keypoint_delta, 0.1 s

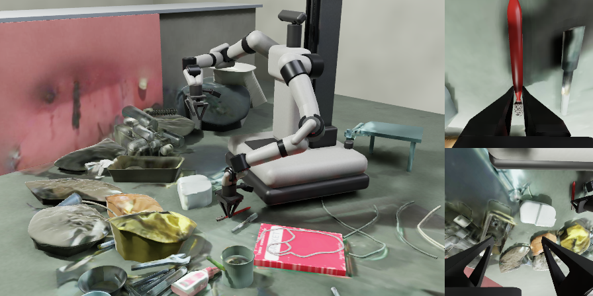R -112 554 1933, 2 100 -7, 34 -7 -94, 89. L 26 857 1592, 0 100 2, 61 1 -79, 14. Camera 876, 0 34 94, 100 0 0

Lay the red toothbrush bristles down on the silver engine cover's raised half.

R497512504524510470516479472 L501472496491499513509499491
